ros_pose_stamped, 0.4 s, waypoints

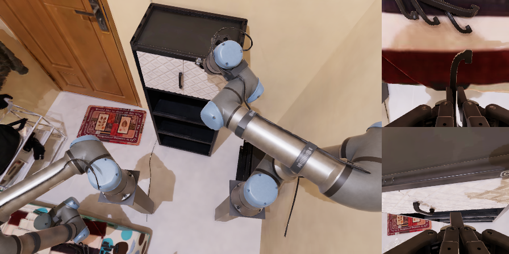R 449 -55 885, 56 16 -81, -14 -95 -29, 0. L -184 654 130, 0 -1 -100, 1 100 -1, 8. Camera -185 -33 1570, 46 2 -89, 9 -100 2
right_pose: {position: {x: 0.4495, y: -0.0550, z: 0.8846}, orientation: {x: -0.946, y: 0.109, z: -0.280, w: 0.119}}
right_gripper: {position: 0.0000}
left_pose: {position: {x: -0.1837, y: 0.6539, z: 0.1304}, orientation: {x: -0.005, y: -1.000, z: 0.005, w: 0.000}}
left_gripper: {position: 0.0081}

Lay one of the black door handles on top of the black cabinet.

right_pose: {position: {x: 0.4493, y: -0.0551, z: 0.8845}, orientation: {x: -0.946, y: 0.109, z: -0.280, w: 0.118}}
right_gripper: {position: 0.0004}
left_pose: {position: {x: -0.1586, y: 0.6685, z: 0.1755}, orientation: {x: -0.006, y: -1.000, z: 0.005, w: 0.001}}
left_gripper: {position: 0.0000}
